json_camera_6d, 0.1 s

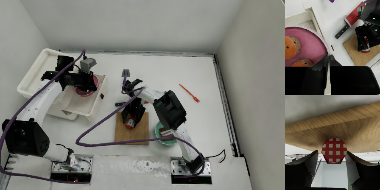R -69 156 964, -16 76 63, 93 32 -15, 59. L -250 -40 885, 53 -2 85, 80 35 -49, 4. Camera 963, 2 -47 -88
{"right": {"position": [-0.069, 0.156, 0.964], "rotation": [0.319, -0.560, 0.765, 0.934, 0.324, -0.152], "gripper": 0.059}, "left": {"position": [-0.250, -0.040, 0.885], "rotation": [0.284, -0.936, -0.205, 0.797, 0.350, -0.492], "gripper": 0.004}}

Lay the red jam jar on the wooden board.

{"right": {"position": [-0.069, 0.156, 0.964], "rotation": [0.318, -0.560, 0.765, 0.934, 0.324, -0.152], "gripper": 0.060}, "left": {"position": [-0.247, -0.038, 0.888], "rotation": [0.291, -0.934, -0.207, 0.786, 0.357, -0.505], "gripper": 0.000}}
